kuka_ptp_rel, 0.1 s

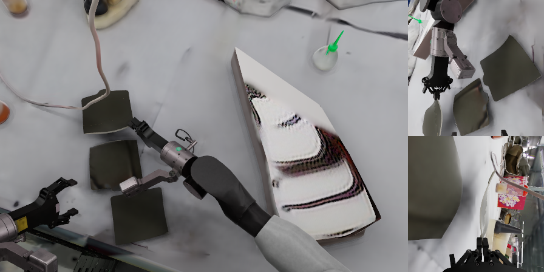R joints 24 12 -52 -73 -64 -2 9, 516 115 60, 66 68 -31, 21 23 95, 1. L joints 52 65 -19 -117 13 -20 -26, 319 244 97, 50 -62 -61, -72 8 -69, 70. Camera 152 5 875, 37 -8 -92, -5 -100 7

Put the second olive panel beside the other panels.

R: PTP_REL {A1 0.46, A2 -0.23, A3 -0.10, A4 0.44, A5 0.27, A6 -0.41, A7 1.71}
R: GRIP(0.0)
L: GRIP(70.2)
